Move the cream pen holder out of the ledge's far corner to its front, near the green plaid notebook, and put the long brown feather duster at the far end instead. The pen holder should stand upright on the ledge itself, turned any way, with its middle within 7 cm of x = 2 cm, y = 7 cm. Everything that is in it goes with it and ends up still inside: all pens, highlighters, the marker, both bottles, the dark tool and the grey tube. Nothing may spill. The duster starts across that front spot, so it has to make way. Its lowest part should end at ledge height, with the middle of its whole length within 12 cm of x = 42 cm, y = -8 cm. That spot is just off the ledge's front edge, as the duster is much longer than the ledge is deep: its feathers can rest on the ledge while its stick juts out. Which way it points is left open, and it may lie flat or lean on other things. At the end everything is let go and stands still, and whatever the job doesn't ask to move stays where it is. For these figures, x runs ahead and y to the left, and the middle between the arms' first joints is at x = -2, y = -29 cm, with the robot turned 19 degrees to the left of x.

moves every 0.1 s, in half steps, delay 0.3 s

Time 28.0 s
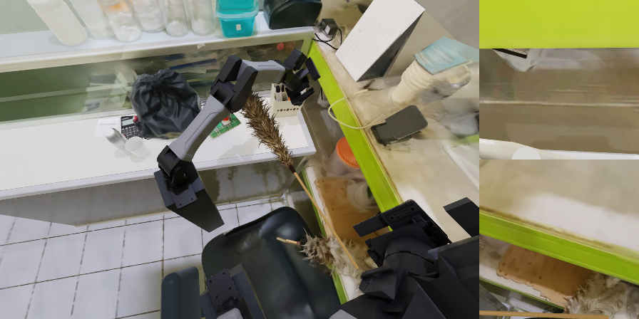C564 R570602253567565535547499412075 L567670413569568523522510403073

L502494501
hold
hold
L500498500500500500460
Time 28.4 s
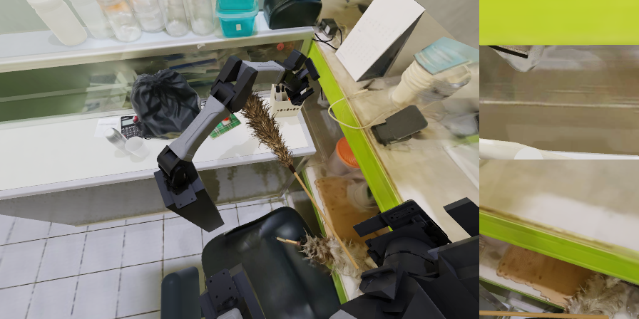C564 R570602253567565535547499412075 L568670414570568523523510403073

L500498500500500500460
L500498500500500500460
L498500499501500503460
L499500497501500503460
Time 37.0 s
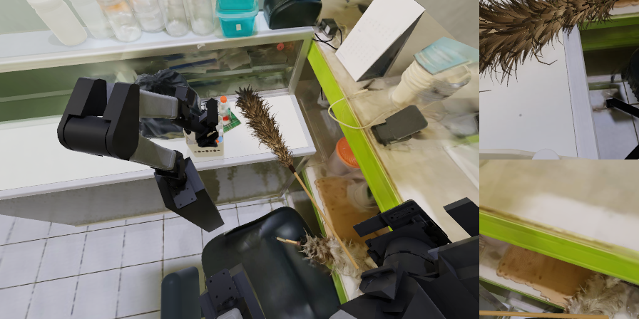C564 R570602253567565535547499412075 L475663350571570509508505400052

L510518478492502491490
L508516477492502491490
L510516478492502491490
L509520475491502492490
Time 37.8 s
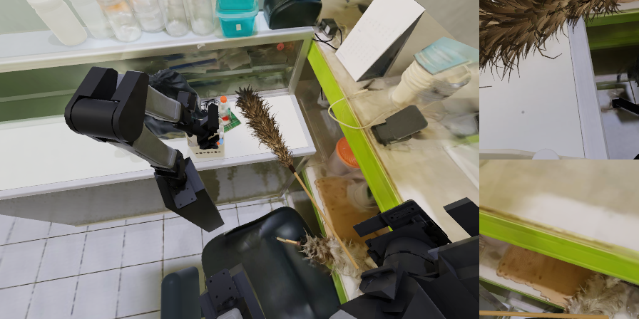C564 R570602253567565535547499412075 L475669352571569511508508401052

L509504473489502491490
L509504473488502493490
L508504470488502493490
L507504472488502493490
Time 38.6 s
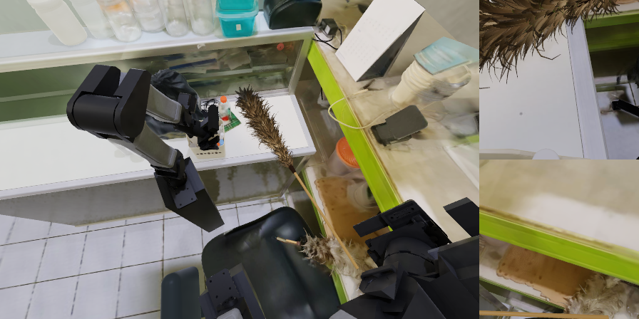C564 R570602253567565535547499412075 L476670352572569511507508401052

L502504480489500498490
L497504485491498499490
L495504488492498502490
L495504493495498504490
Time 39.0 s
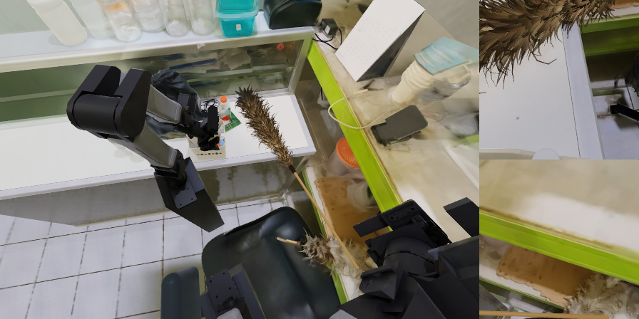C564 R570602253567565535547499412075 L477669351574567510506507400052

L494504499
L494504503
L494504503
L494504503
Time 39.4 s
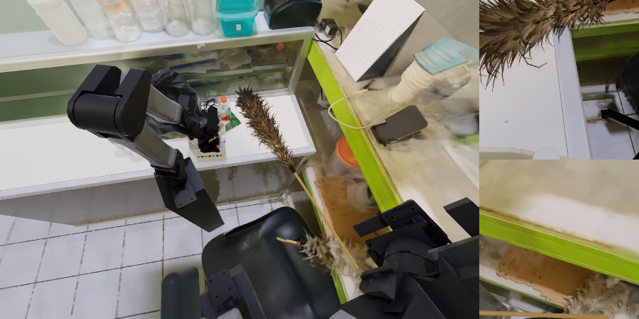C564 R570602253567565535547499412075 L477669349575566507506504400052

L494504503
L494504503
L494504503
L494504503
L495502504
L498502503
hold
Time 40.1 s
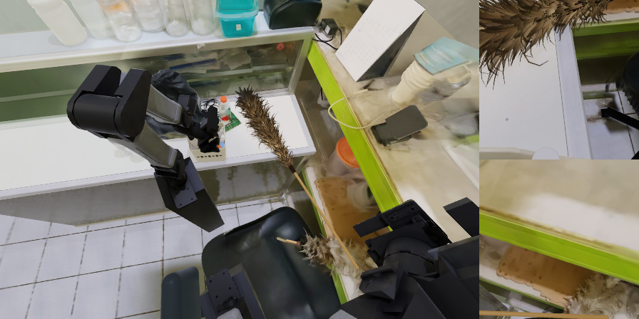C564 R570602253567565535547499412075 L477670349574566507507503400052

hold
hold
hold
hold
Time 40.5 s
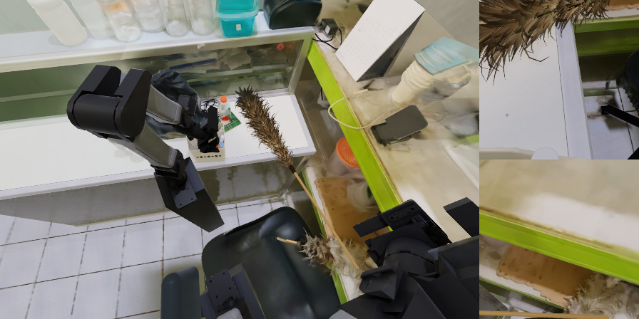C564 R570602253567565535547499412075 L476670348573567508508503400052

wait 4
L502500501500500500522
L500500500500500500522
L500500500500500500522
hold
L500476500
L497454498
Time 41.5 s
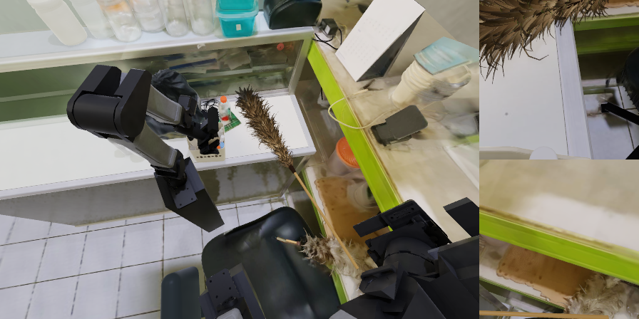C564 R570602253567565535547499412075 L476670348573568507508503400072

L488416497498500499500
L479390500498500503500
L464392498493500517500
L451412485485500530500
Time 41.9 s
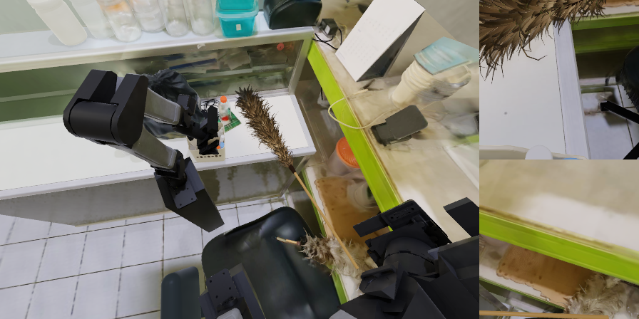C564 R570602253567565535547499412075 L476667348572569508507504400073

L440436472475498543500
L433446468474498550500
L430446474477498552500
L430446478480498551500
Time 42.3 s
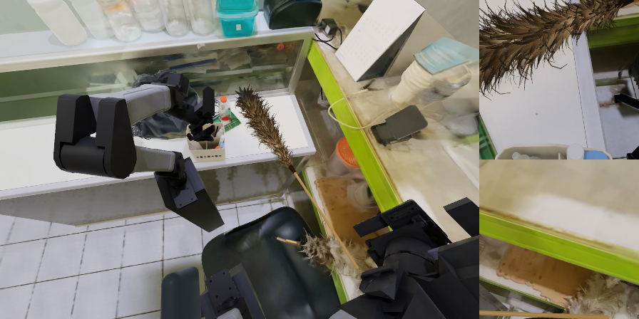C564 R570602253567565535547499412075 L471650353567574511507509401073

L438454480483498546500
L444460482484498539500
L463474481487498527500
L478484485489498515500
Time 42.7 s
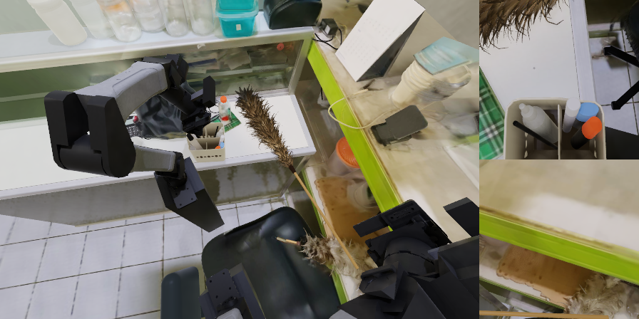C564 R570602253567565535547499412075 L462641352547588507507504400073

L490492490493500505500
L497492494
L500492500
L502490501
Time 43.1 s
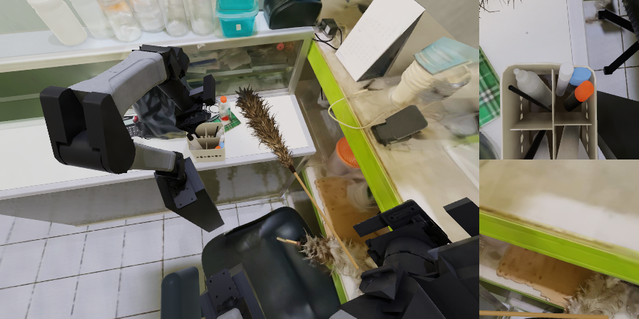C564 R570602253567565535547499412075 L457638351534594503507501400073

L502492504
L503494502
L503498502
hold
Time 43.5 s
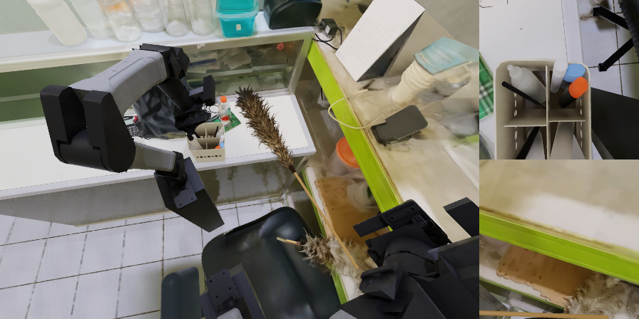C564 R570602253567565535547499412075 L456638350533594501507499400073

hold
hold
hold
hold
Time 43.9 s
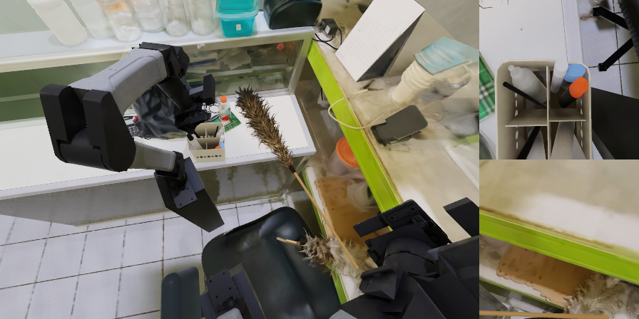C564 R570602253567565535547499412075 L456637350533594501506499400073

hold
hold
hold
hold
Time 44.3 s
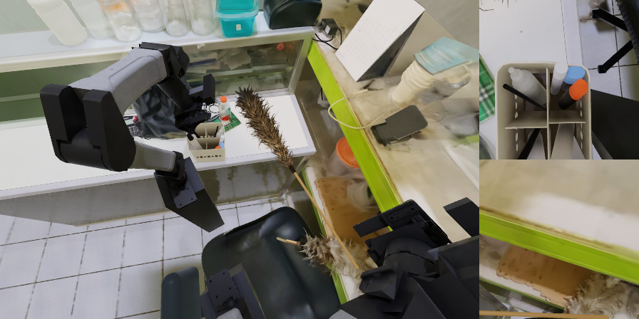C564 R570602253567565535547499412075 L457637350534594501506498400073

hold
hold
hold
hold
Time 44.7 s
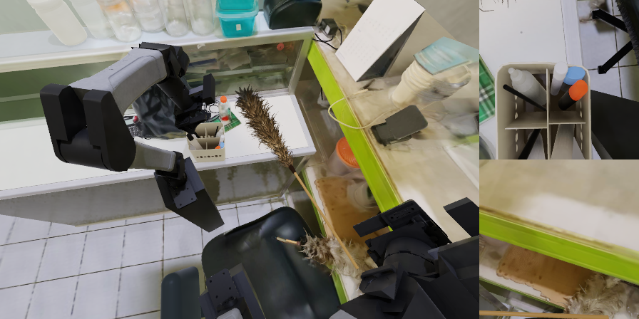C564 R570602253567565535547499412075 L457637350534594501506498400073

hold
hold
hold
hold
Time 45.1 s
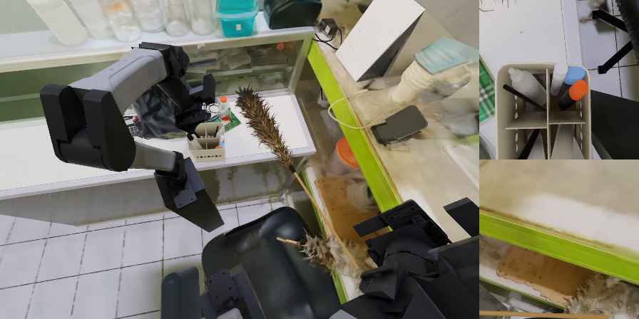C564 R570602253567565535547499412075 L457637350534594501506498400073

done
